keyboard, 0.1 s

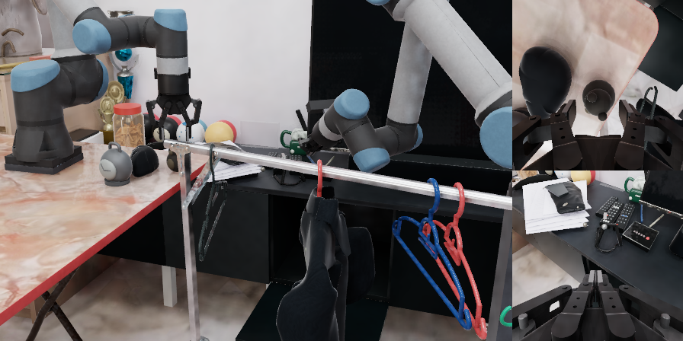R 153 474 1593, -26 62 74, 94 0 33, 1. L -201 389 1444, -1 100 0, 99 1 16, 50. Camera 1213, 0 32 95, 100 0 0

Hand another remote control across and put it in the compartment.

R> x1 L> d3 r15 w18 e3
